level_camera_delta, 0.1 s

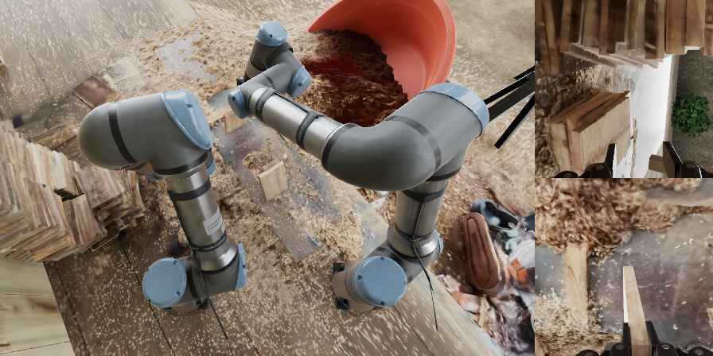R -94 784 631, -32 95 1, 55 19 -81, 16. L -405 794 652, -62 35 70, -29 -93 22, 44. Camera 949, -2 91 41, 100 2 0

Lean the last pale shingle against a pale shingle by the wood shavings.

R500500500500500500484 L500502499500500500499
